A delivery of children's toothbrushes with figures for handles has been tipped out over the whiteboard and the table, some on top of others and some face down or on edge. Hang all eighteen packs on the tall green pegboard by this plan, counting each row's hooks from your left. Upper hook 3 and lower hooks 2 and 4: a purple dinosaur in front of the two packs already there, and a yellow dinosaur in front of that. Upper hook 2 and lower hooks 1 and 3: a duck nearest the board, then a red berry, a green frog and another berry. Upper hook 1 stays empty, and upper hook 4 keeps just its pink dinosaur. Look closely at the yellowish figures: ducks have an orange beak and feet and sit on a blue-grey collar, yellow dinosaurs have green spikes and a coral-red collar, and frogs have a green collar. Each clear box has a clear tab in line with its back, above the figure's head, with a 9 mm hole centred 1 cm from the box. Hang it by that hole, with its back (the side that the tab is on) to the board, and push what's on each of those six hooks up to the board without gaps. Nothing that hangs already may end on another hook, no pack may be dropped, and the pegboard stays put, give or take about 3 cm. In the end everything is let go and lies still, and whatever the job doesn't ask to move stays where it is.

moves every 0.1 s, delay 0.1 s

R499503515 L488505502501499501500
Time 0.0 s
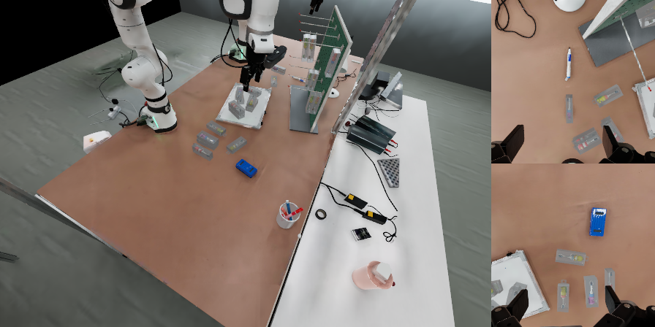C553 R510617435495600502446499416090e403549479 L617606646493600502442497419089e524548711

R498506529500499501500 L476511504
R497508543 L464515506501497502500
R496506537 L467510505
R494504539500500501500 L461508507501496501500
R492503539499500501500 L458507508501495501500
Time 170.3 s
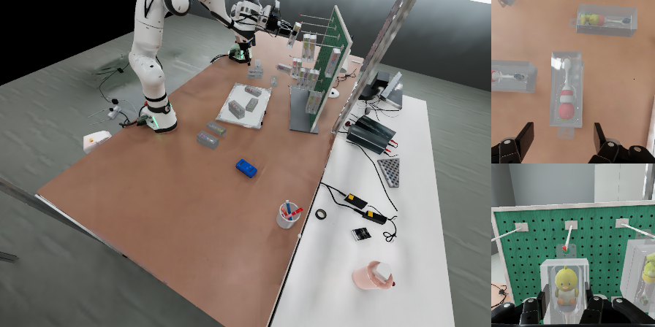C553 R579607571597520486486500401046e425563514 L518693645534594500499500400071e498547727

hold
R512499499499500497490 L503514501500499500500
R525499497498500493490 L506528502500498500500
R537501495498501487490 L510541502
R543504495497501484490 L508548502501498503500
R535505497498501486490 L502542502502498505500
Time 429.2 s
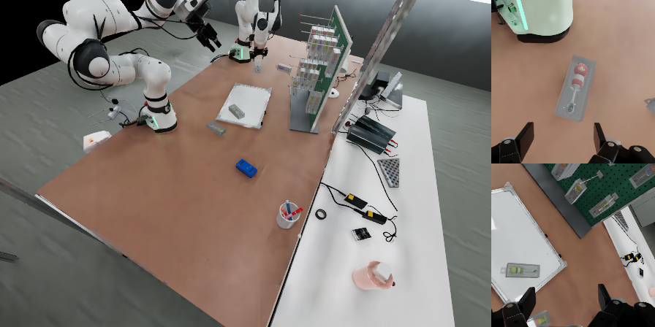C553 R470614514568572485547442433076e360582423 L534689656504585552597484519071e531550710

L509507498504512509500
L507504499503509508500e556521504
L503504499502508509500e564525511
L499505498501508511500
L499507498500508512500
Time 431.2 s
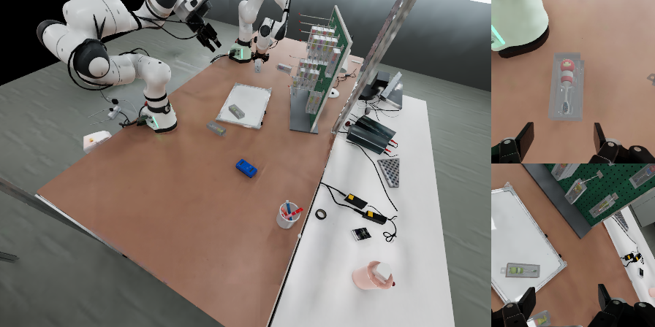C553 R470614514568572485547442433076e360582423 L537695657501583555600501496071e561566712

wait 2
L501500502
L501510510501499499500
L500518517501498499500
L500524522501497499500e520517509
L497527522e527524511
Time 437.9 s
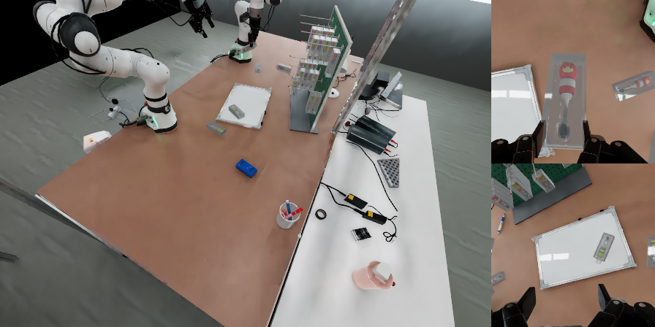C553 R459604537549587511457534416076e354571436 L519652630498600503540498591046e563570741

R507490531517521504500 L474476477492474500490
R509490532518521503500 L475479476493473499490
R510490533518521503500e490481533 L475481474494473498490
R511491534518521503500e490481534 L475484473495473497490
R513492534518521503500 L475485472495473497490
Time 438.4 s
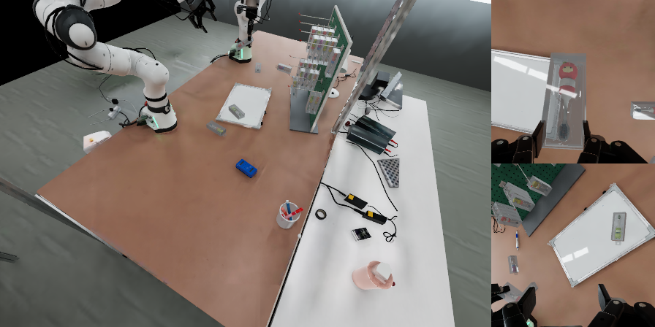C553 R460600545551584519438552441076e352569441 L512640623498599488508512599046e559568743

R515493535519520503500 L475487472495473496490
R516494536519519503500 L475487471495473496490
R518496537520519504500 L475489472495473496490
R519498538520519505500 L475489471494473496490
R521501538521518506500 L475490471494474495490e449468476
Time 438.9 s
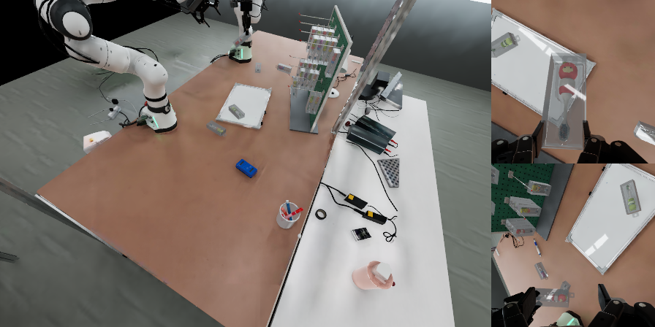C553 R465596555557578527427562473076e349565449 L507630615507597477475524594046e550561741

R523504539521518506500 L475491471494474495490e448470475
R527511537520518508500 L475493471493474495490
R529518536520518509500 L474495471493474495490
R523518528514513508500 L473496470492475496490
R516515520508507506500 L474496469491475495490
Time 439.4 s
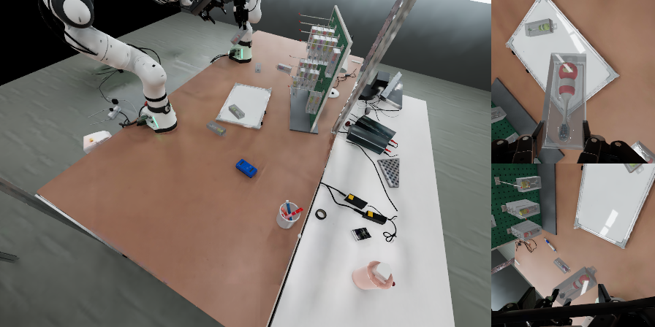C553 R472596566559573534421561506076e350560457 L501621608520593469448537577046e538554737

R509510513504503504500 L476496469490476495490
R504504510502502503500e501494514 L478496469489476494490
R503502508502502502500e499496513 L479496470488477494490
R503502508 L478496470487477494490
R504502507 L478497471487479495490
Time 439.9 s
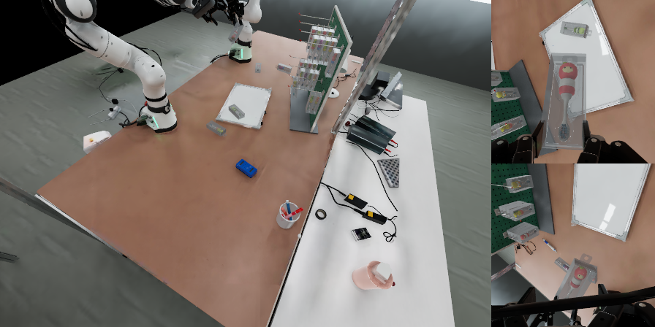C553 R474599568558573535420558513076e352557461 L494614600533587462429549551046e528550732

R504502506 L479499472488481496490
R504502505 L482502475490484497490
R503500503 L485505477492488498490
R502499502 L487507480494491498490
L488508482495493498490
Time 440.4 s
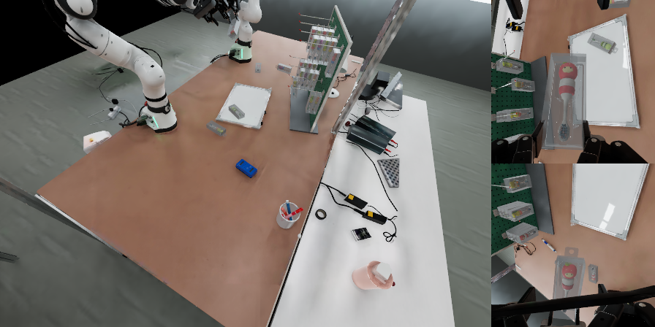C553 R475600570558574535419557514076e352557464 L489609594542580457421555526046e521548727

L488509483496493498490
R499499498 L487509484496494498490
R498500498 L486510484497494498490
R498500498 L487511484497495498490
R498500498 L488514486499497498490
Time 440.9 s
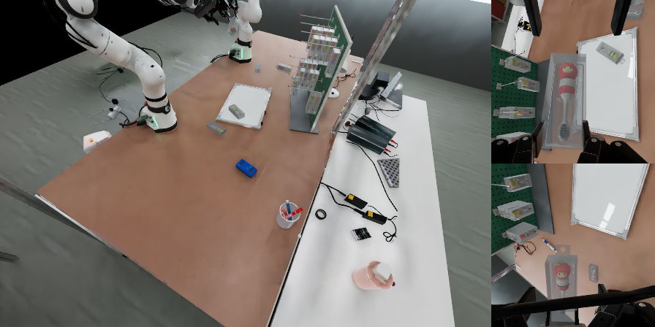C553 R475600570558574535419557514076e352556464 L488606592544577454418556515046e519547726

R498500498 L490516487500498498490
R498500498 L491517488501499497490
R498500498 L491517489502500497490
R498500498 L491517489502500497490
R498500498 L490517489502500497490
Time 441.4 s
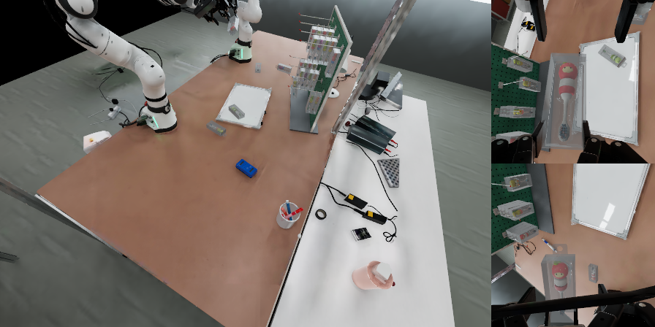C553 R475600570558574535419557513076e352556464 L487605591545576454418555512046e518547725

R498500498 L491516490502500497490
R498500498 L492514491
R498500498 L495510494
R498500498 L498504497
R498500498
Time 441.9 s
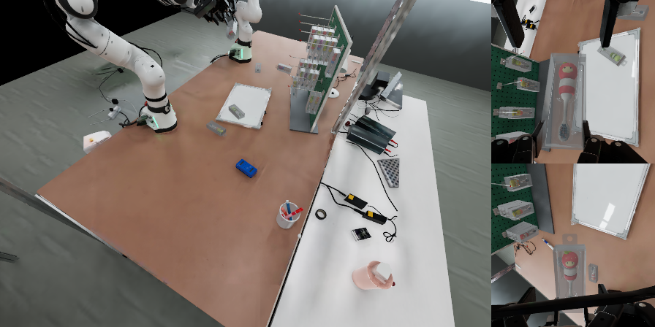C553 R475599570558573535419557513076e352556464 L485610588548576456419558513046e515547721

R499501498 L501497502
R499501498 L501497503
R499502498 L502498504
R499502499 L502499504
R499502499 L502499504
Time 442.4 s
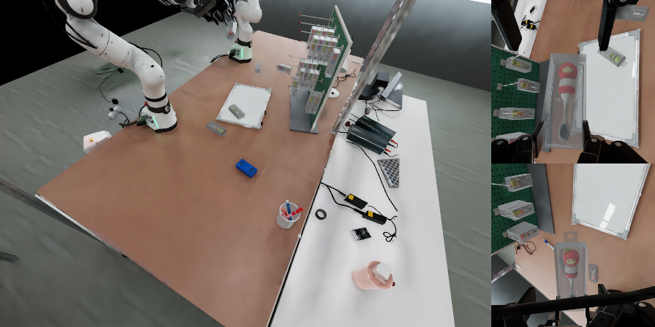C553 R475599570558573535419558513076e352556464 L484609588548576455420558513046e514547720

L502499504
L502500504
L502502504
L501503503
L500504503
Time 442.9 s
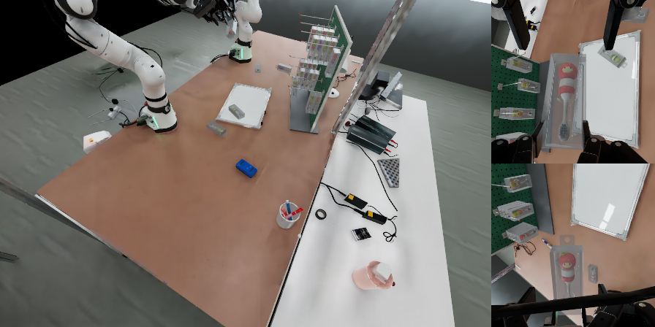C553 R475600570558574535419557513076e352557464 L485608588547576455419558512046e515547721

L500503502
hold
hold
hold
hold
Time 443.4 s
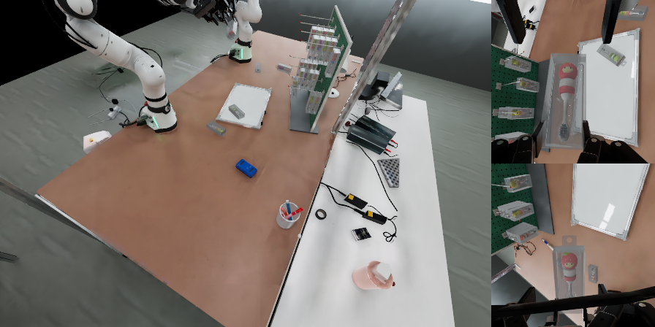C553 R475600569558574535419557513076e352556464 L485609589547576455419557513046e515547721

R506507504
R512515508
R517522512
R523525516
R523521515
R524519515
R523517515
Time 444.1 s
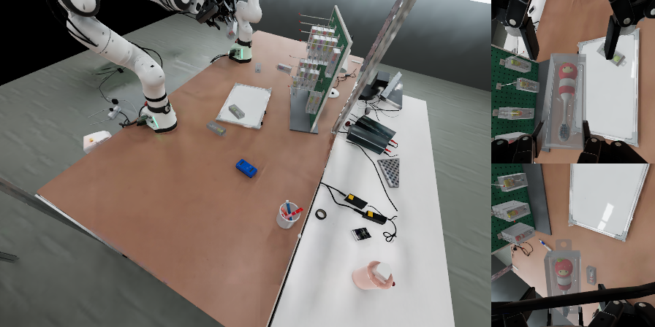C553 R477606571557574535419557513076e355555466 L485609589547576455419557513046e515547722

R521515515
R520513514
R518511513
R517510512
R516507511
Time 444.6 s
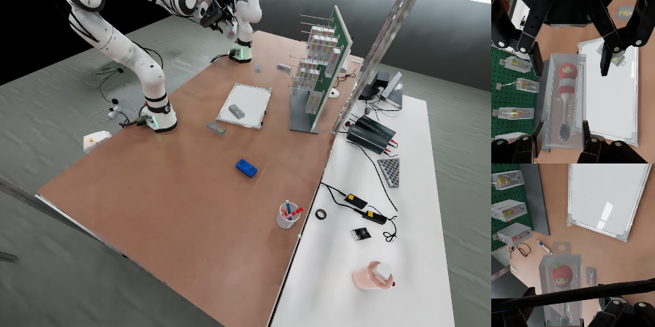C553 R481611573556574536418556513076e359552470 L485609589547576455419557513046e515547722

R515507512
R516507512
R516507512
R515506511
R513504511
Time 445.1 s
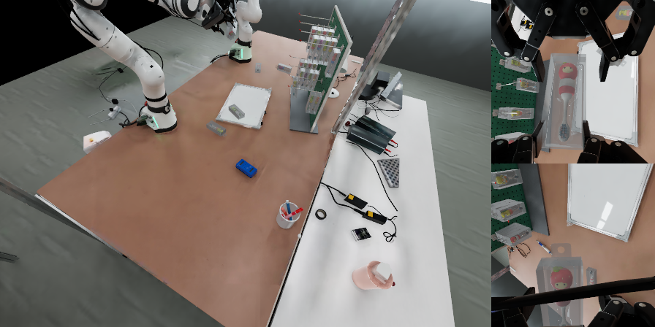C553 R483613574556574536418556513076e360551472 L485609589547576455419557513046e515547722

R512502510
R511501510
R511501510
R511501509
R511501509
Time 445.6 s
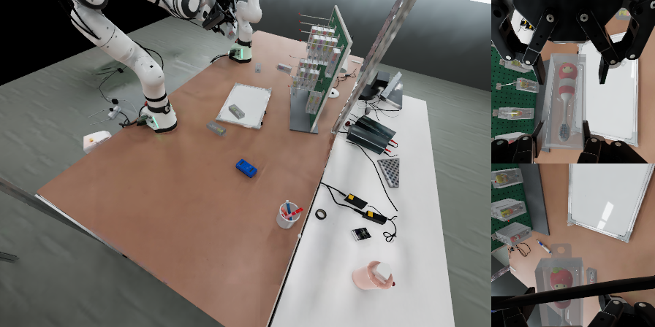C553 R483614574557574536419557513076e361551473 L485609589547576455419557513046e515547722

R509500507
R505499506500501500460
R502499503501500500460
R499498500501500500460
R498499498500500500460
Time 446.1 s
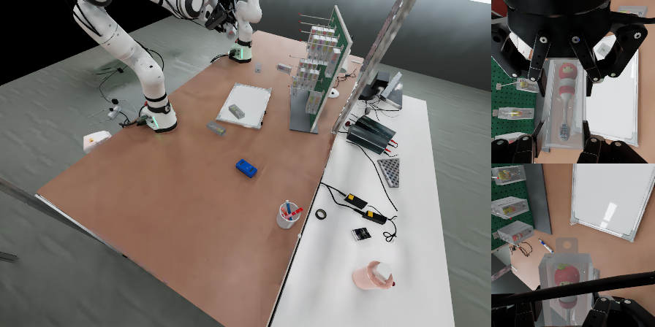C553 R486614577558574535419557513052e364550476 L485609589547576455419558513046e515547722

R497499498500500500460 L498500499
R497499498500500500460 L498500499
R497499498500500500460 L498500499
R497499498 L498500499
R497499498 L498500499
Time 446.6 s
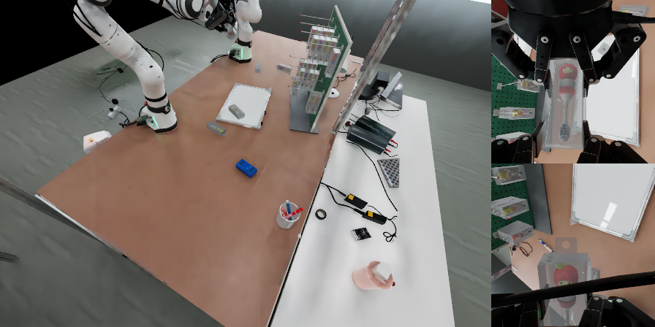C553 R486614577558574535419558513046e364550476 L485609589547576455419558513046e515547722

R497499498 L498500499
R497499498 L498500499
R497499498 L498500499
R497499498 L498500499
R497499498
R498500498
R498500498 L499502500
R499501499 L500502500
R499501499 L500503500
L501503500
L501503500
L501503500
L501503500
L501503500
L501503500
L501503500
L501502501
L501502501
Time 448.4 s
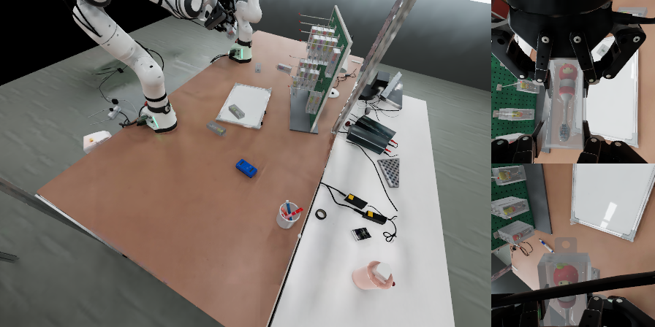C553 R486614577558574535419558513046e364550475 L484609588547576455419557513046e515547721

L501501501
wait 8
L501501501500500500530
L501501501500500500530
L501501501500500500530
L500500501500500500523
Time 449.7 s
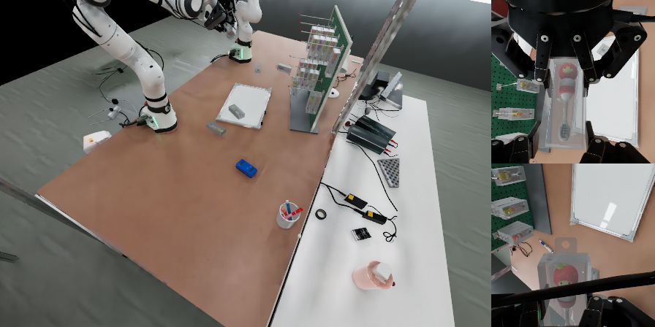C553 R486614576558574535419557513046e363550475 L485609588547576455419558513059e515547721

L498499501500500501510
L497498500
L497498500
L498497500
L498497500
L499497500
L499497500
L499497500
L494488505
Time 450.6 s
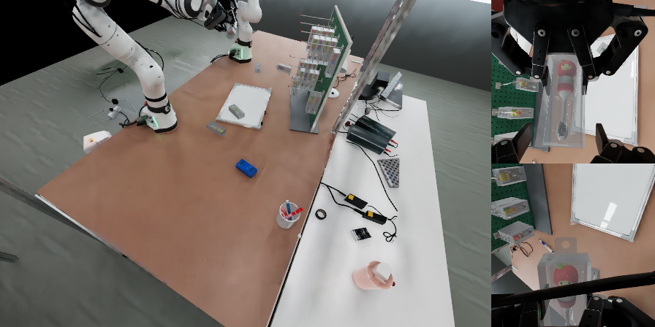C553 R486613576558574535419558513046e363550475 L485610589547576455419557513075e515547721

L488479511
R496495498 L482470518
R491488495 L479463524
R490486493 L483467522
R494488490494498496490 L484479528
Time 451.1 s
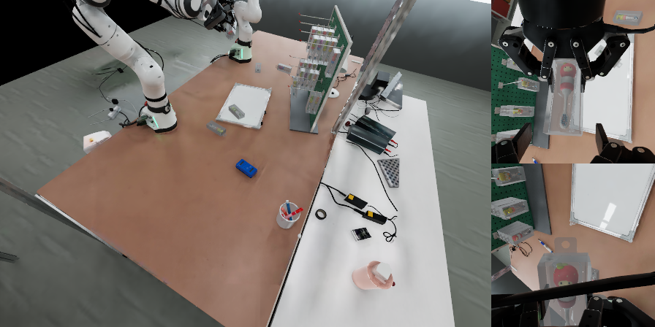C553 R485613576558574535419557512046e363550475 L479602593546576455418557512075e515547723

R500491488488496491490 L484492533501501500500
R510500487483494489490 L481500540
R518508487480494488490 L480503545
R519508488484496491490 L486504537
R524513490483496492490 L487503538499500499500
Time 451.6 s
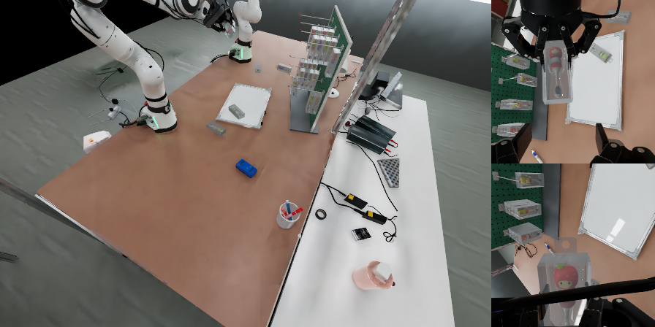C553 R485612573563573527425566498046e360551475 L470597604545577455418556513075e516547726

R528518492482496492490 L487502540
R526516495484496494490 L491502534e505502516
R531518496483496494490 L497502524e504502514
R536519497481494493490 L504503513
R542521496478493493490 L509504506
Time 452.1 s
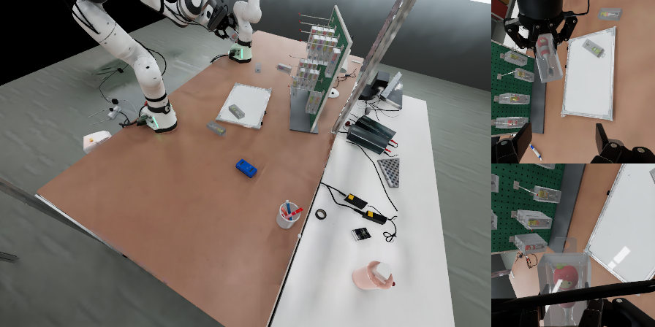C553 R491619568569571514432570479046e361550482 L463597614545576454419557514075e517547730

R545525496477493493490 L510505504
R548527497477492494490 L509504504
R549528497477492495490 L508504504
R538520501485495497490 L507503504
R538520501487495498490e541497521 L505502503
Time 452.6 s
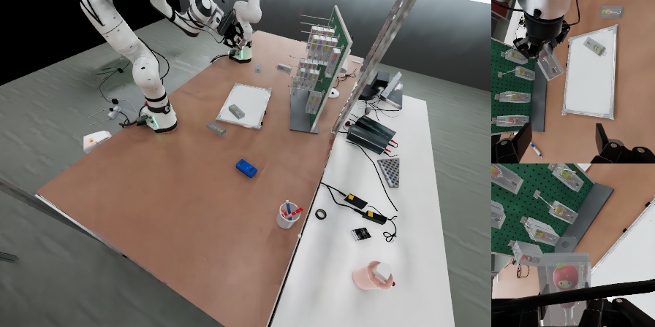C553 R504628562575566499443565450046e371548492 L465598615546576455419557513075e518548731

R539521499486494497490 L502500502
R533517499488495497490
R536521498488494497490
R539523497487493497490 L498500498
R536521499489494498490 L498500497
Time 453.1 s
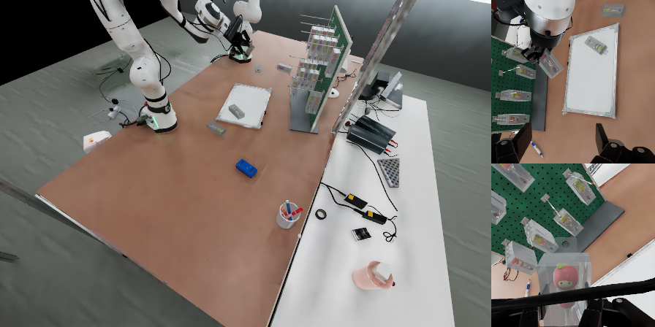C553 R514635558578562492451555432046e382547496 L466598616546576455419557513075e519548732

R539524498489493498490 L499501498
R541526497488492498490 L499500498
R538524498489493498490
R540527496489492498490
R542528496489492498490
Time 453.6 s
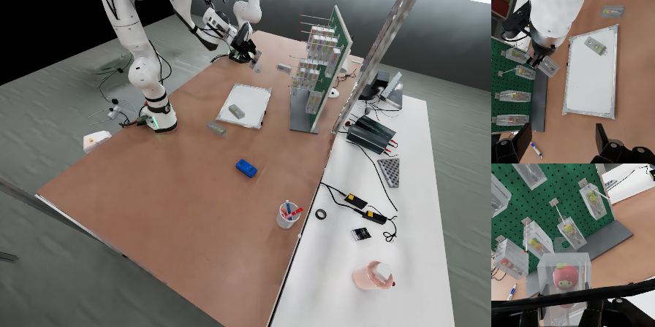C553 R526643553582556489460541418046e395548497 L466598616546576454419557513075e519548732

R540527496490492498490
R542529494490492498490
R544530492489492498490
R543529491489492498490
R544530490488492498490
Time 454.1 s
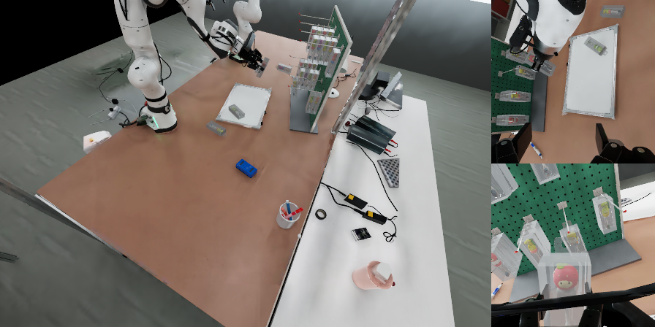C553 R538651548586550488472526408046e410552496 L466598616546576454419557513075e519548732

R545530490487492498490
R544529490487492499490
R542526492487493500490
R538522494488495500490
R533518496489496500490
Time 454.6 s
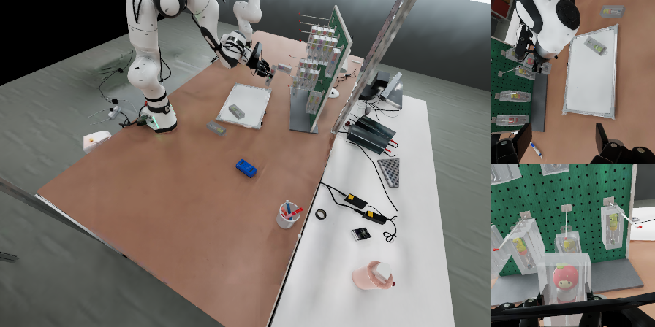C553 R552658542589544487481510402046e423557495 L466598616546576454419557513075e519548732

R528515498491496500490
R523514500493496500490
R518512501495497500490
R515512502497498501490
R513512503
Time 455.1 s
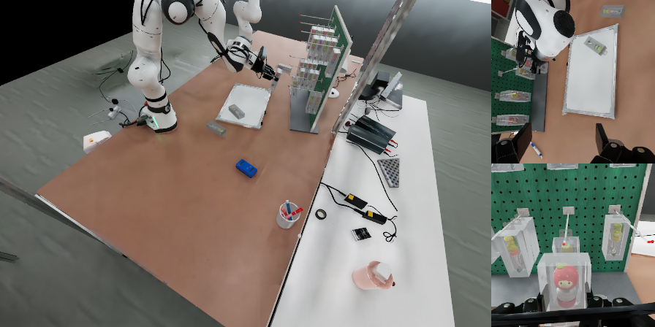C553 R559661540590541486485499401046e429561494 L466598616546576454419557513075e519548732

R513512504
R514513504
R514513504
R512513504
R510512504
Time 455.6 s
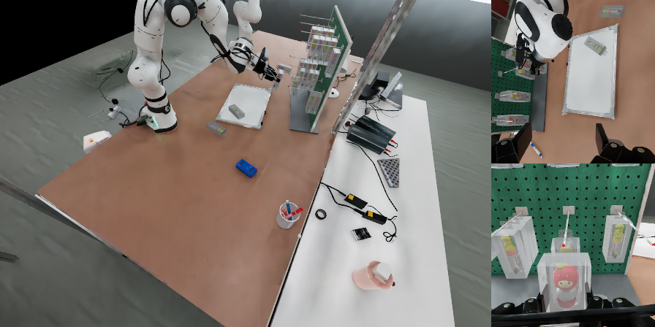C553 R562662539590541486485498401046e432563494 L466598616546576454419557513075e519548732

R507510505
R506509505
R505508505
R505508505
R504508505
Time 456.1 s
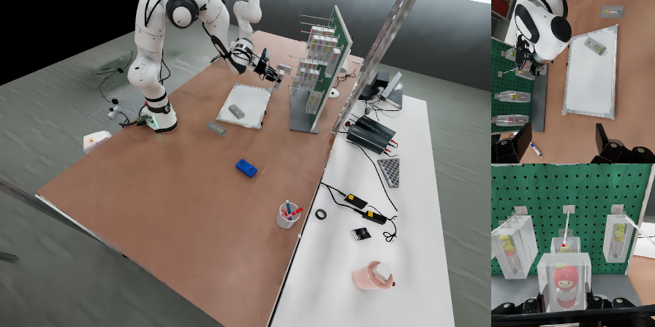C553 R563663539590541486485497401046e433564494 L465598616546576454419557513075e518548732

R503506504
R502504503
hold
hold
R498498500
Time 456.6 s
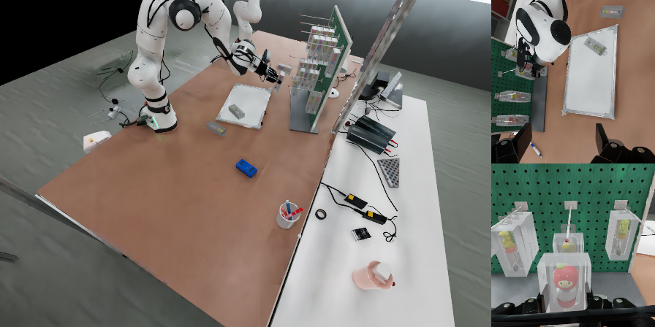C553 R565666540590542486486498401046e435565494 L465598616546576454419557513075e518548732

R498498500
R498498500
R498498500
R498498499
R498498499
R499498499
R499498499
R499498499
R499498499
R499498499
R499498499
R498499499
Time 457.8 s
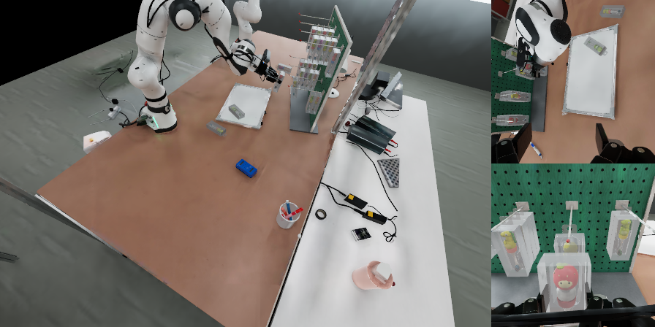C553 R565665541590542487486498401046e435565494 L466598616546576454419557513075e518548732

R498500498
R498501498
R498501498
R498501498
R500501497
R503501496
R504502496
R505502497
R505503498
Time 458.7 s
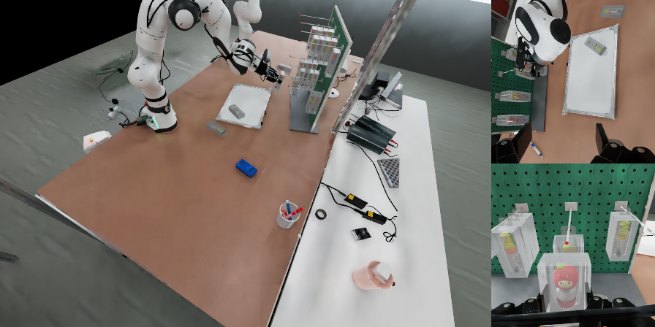C553 R565665540590542486486498401046e435565494 L466598616546576454419557513075e518548732

R506503499
R506503500
R506504500
R507504501
R507504501
R507504501
R508505501
R508505501
R508505501
R508505502
R508505503
R508505503
